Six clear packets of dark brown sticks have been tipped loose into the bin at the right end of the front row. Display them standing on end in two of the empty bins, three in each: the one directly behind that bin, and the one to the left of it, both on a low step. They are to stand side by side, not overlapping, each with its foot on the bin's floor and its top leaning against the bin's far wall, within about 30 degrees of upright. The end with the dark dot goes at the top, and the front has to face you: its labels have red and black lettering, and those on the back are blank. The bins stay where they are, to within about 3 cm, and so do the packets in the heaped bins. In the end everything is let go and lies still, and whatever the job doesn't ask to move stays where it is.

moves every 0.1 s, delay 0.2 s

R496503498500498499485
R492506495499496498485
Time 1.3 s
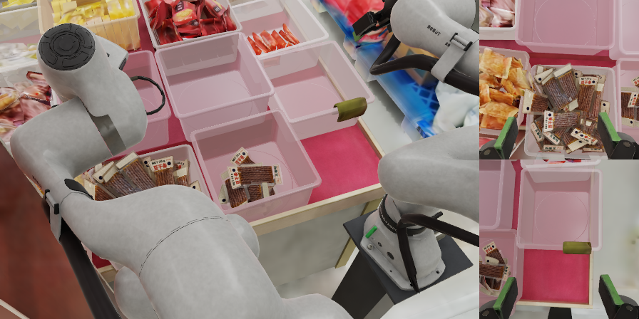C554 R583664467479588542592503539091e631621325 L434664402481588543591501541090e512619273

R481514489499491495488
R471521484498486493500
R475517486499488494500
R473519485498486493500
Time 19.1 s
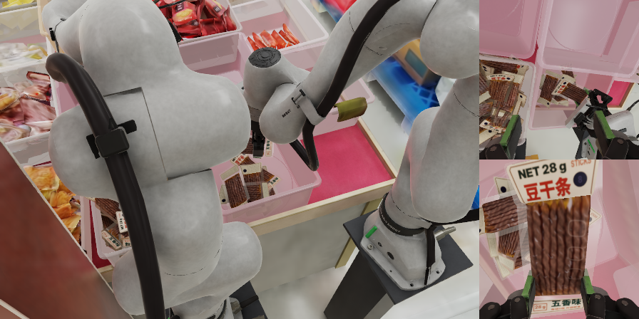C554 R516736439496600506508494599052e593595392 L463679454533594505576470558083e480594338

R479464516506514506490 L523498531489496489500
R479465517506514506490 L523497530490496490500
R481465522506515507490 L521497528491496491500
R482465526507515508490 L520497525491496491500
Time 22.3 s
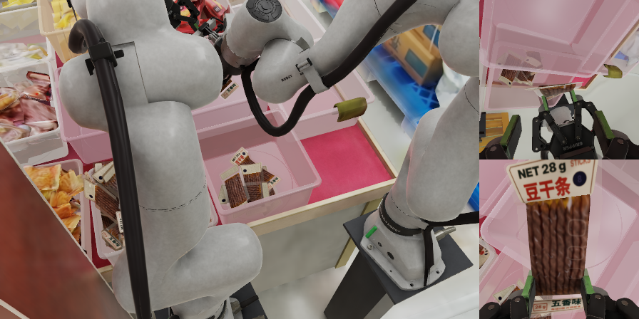C554 R492704466471590532558490581052e598594391 L475681473551585489564470570083e472605366

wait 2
L502504499501500500500
L504508499502501500500
L509517498
L513526497503502500500
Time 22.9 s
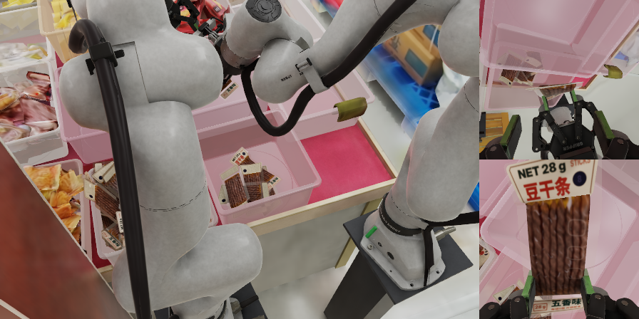C554 R492704466471590532558490581052e598594391 L475681473551585489565470570083e472605367

L516534497504502500500
L517537496505502500500
L515533496505502500500
L512527495505502500500
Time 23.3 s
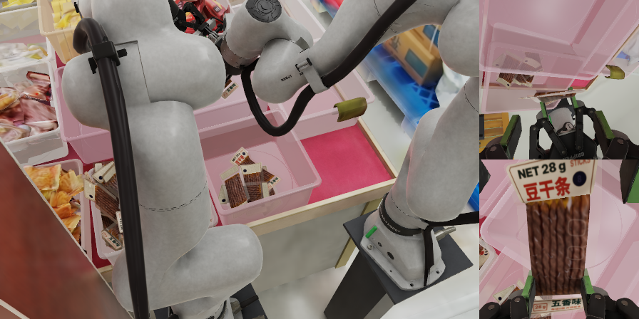C554 R492704466471590532558490581052e598594391 L480689473552585488565470570083e473605367

L508519496504501500500
L506514496504501500500
L504509497504501501500
L503507498504501501500
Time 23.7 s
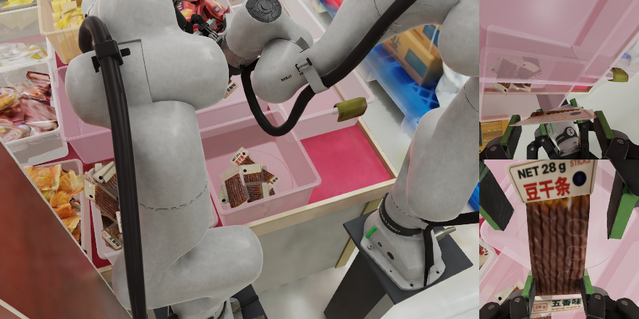C554 R492704466471590532558490581052e598594391 L482694472552584488565469569083e474605367

L502505498504501501460
L502504498504501501460
L501504498504501501460
L501504498504501501460
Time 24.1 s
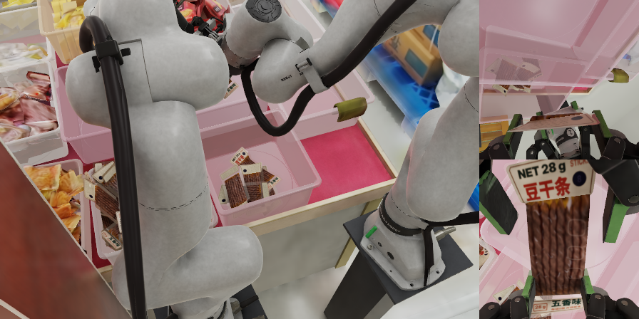C554 R492704466471590532558490581052e598594391 L483695472552585489565469569064e474605367

L502503496503501500460
R499498499 L502502496502501500460
R499498499 L502501496501501500460
R499497499 L502500496500501500460
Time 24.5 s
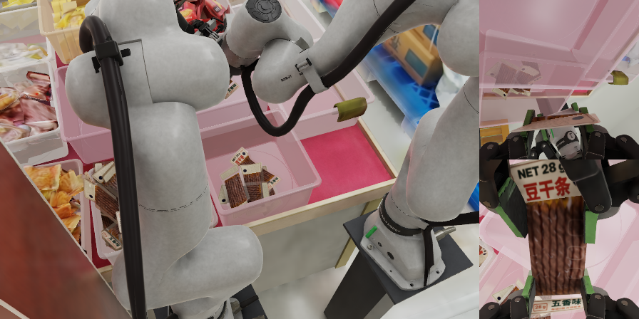C554 R492704466472591532558490581052e598594391 L482695473551585491565468569053e474604366

R499497500 L502500496
R499497500 L502500496
R499497500 L503500497
R499497500 L503500497
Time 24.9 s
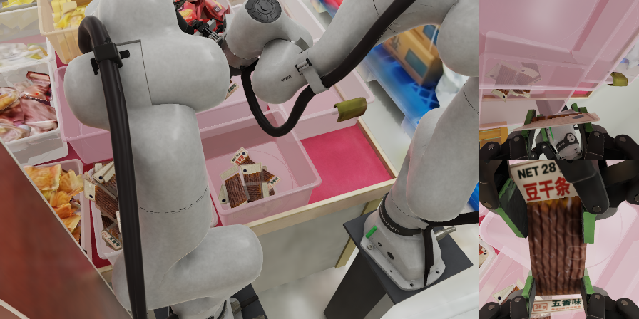C554 R492704466472591532558490581052e598594391 L482695473551586492565467569052e474604365

R499497500 L503500497
R499497500 L503500497
R499497500500499500518 L503500497
R500497500500499500518 L503500497
R501492498500499500518 L503501497
R503489496500499500512 L501501497
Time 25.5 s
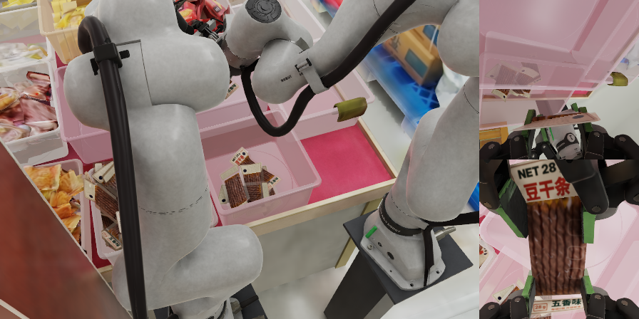C554 R492704466471590532558490581058e598594391 L483695472551586492566467568052e474604365

R510487490498501499500 L493497503501500501490
R516486485497503498500 L486493509503501502490
R520490480494508498506 L473488515508503504490
R523495477492512498506 L462485521512505506490
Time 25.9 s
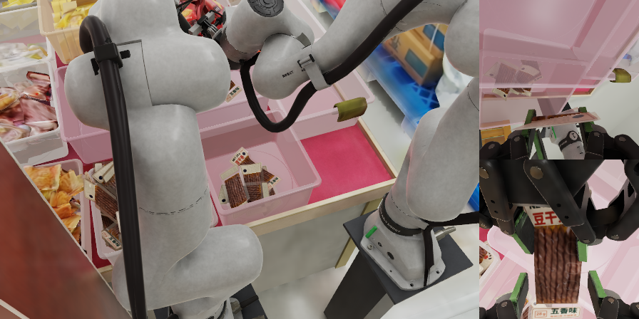C554 R491696466469589533558491581071e602593389 L484696471551585491568466565052e474603365

R523507476490515499500 L451484523514506508490
R522517478489517499500 L446483523514506509490
R521523480488518499500 L446484521514506510490
R520526482488518499500 L445485520514506510490
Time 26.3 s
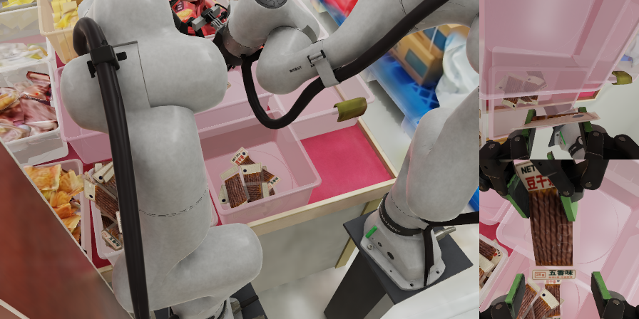C554 R494694461471590531568497573076e606593387 L472692475547588499574462556052e473603363

R519526483488518499500 L446486518514507510490
R519526483489519498500 L445486517513507510490
R517522486491514498500 L458489514509504508490
R517523485491515498500 L457494514510504508490
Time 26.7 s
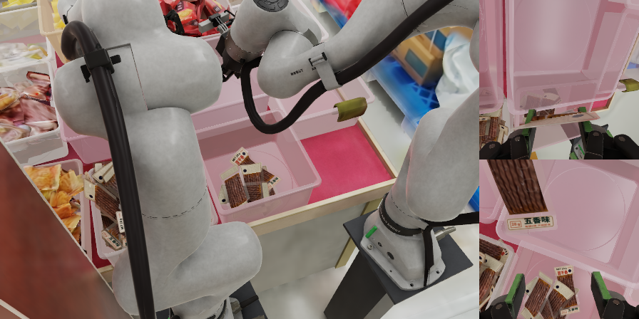C554 R496698458473592528577504563076e607593387 L460689478541591507580461545051e471602362

R518524485490517498500 L454498515511505509490
R518525484489518498500 L453500514511506510490
R518526483489519498500 L451509513511506511490
R518528483489520497500 L451517512511506511490
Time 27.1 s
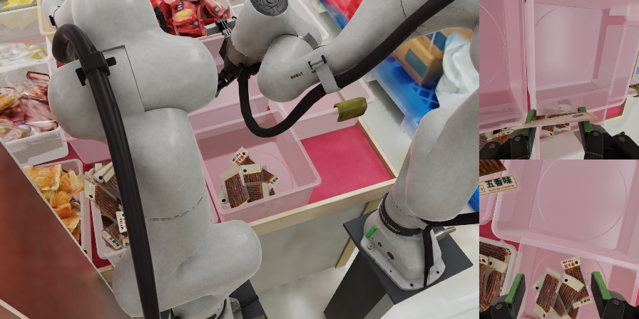C554 R498701455475594525586509550076e606593386 L447687481534592516586462535051e470602361

R518527484490519497500 L456520511510506510490
R518528484489520497500 L456525511510506510490
R518529484489521497500 L456528512510506511490
R517528485490519497500 L460527511510505510490
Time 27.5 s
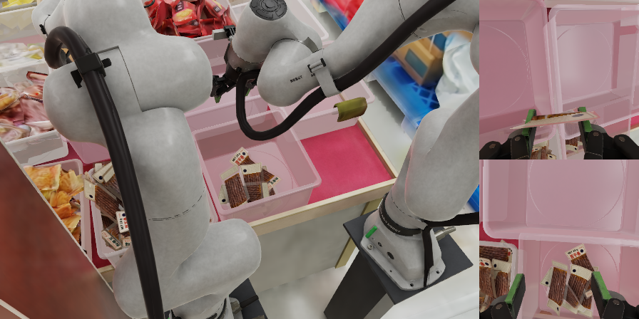C554 R500705452478595522593514534076e606593386 L436692483527593524591467524051e468603361

R517529484490520496500 L460528512510505510490
R517530483489521496500 L460529512510505509490
R517528485490519496500 L464525512509504508490
R517529484490521496500 L464527514509504508490
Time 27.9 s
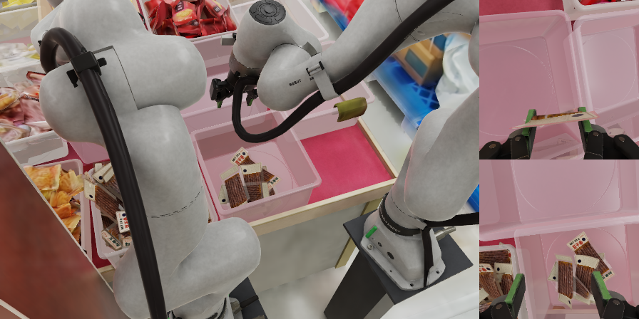C554 R501708449481596519597516518076e605593386 L427700484521593530595474515051e466604363

R518530483489523496500 L463529516509504508490
R517527484490519495500 L470524515508503506490
R518528483490521495500 L471526518507502506490
R519530482490524495500 L472527521507502506490
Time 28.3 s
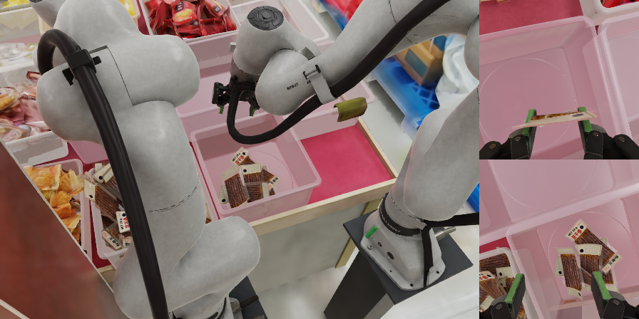C554 R503713446484597515599517499076e604593386 L417708485515592536598481507051e464606366

R520532480489527495500 L475528525506502505490
R521534479489528494500 L477529528505501503490
R521534479489528494500 L479527531504500502490
R521534478489529493500 L480524534503499501490
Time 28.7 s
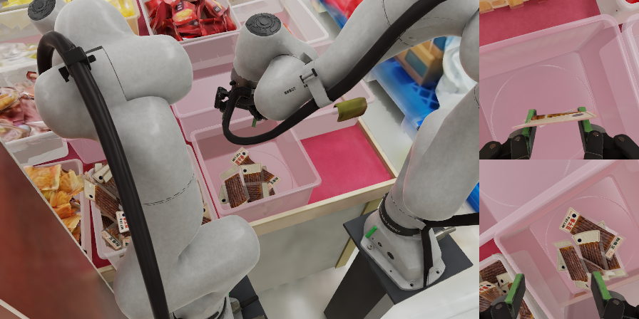C554 R506718442487599511596515476076e602593386 L412716488512591540599486503051e460610370

R521533478489529493500 L483520532503499501490
R521533478489529493500 L485516530503499500490
R521533478490529492500 L486513527503498500490
R522533478490529492500 L486511525502498500490
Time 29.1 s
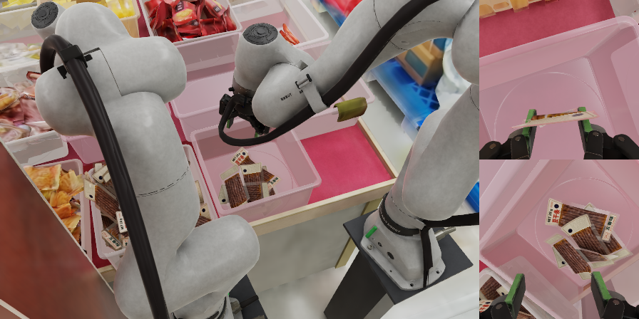C554 R508724437492599506587510451076e599594387 L410723493512591540599487502051e458615375

R522532478490529492500 L487508522502498500490
R522532478491530491500 L489506520
R522532478491530491500 L490505517
R521531477491530490500 L491504516
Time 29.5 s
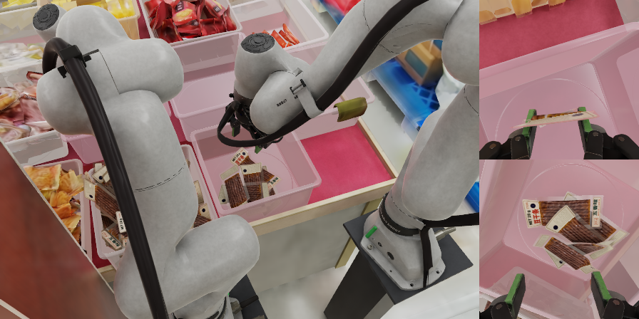C554 R511731432497600500568502427076e595594388 L408725496512591541599487502051e456618378

R519525482493522492500 L492503514
R518524483493520492500 L492503514
R518522483494519492500 L492502514
R519522483494519492500 L492502513
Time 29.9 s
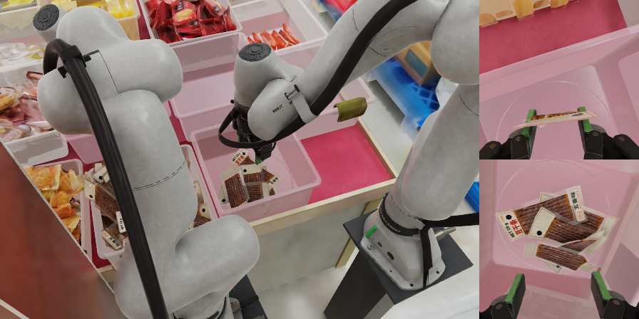C554 R513736429501600496551496414076e592595389 L408726497512591541599487502051e456619378

R517519485494515493500 L492502513
R517518486494513493500 L492502513
R516517487495513494500 L492502513
R516517486495513493500 L493503511
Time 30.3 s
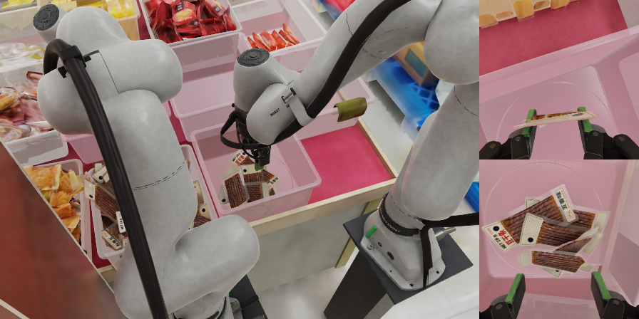C554 R515739427503600494541493409076e590595390 L408726497511591541599487502051e455619379

R516517486495513493500 L495503508
R516517486495512493500 L497502505
R516516487495511494500 L499500502
R515514488495509494500
